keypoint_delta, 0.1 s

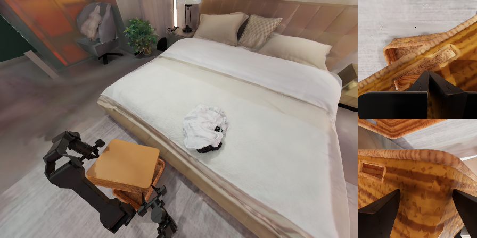R -216 816 1, -68 29 68, -73 -18 -65, 60. L -568 734 192, 18 97 -14, 54 2 84, 0. Camera 1154, -1 82 57, 100 1 0

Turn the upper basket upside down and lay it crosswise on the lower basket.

R491491488500493501506504506 L504518499510497496510497495
